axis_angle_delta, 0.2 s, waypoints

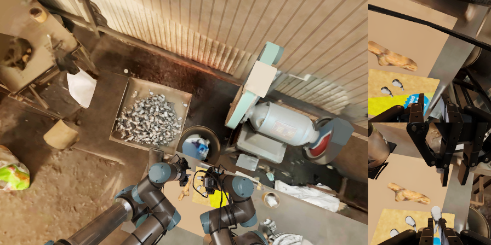R 289 19 122, -11 39 -91, 95 31 2, 12. L 293 107 129, 15 -37 -92, 91 41 -2, 28. Camera 301 143 1234, 20 7 -98, 38 -92 1

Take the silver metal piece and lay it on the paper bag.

right position: -2.5 -2.9 -2.1; rotation: 0.16 0.30 0.94 13.3; gripper: 0.0
left position: 6.7 8.5 0.2; rotation: 0.04 0.39 0.92 19.9; gripper: 2.8
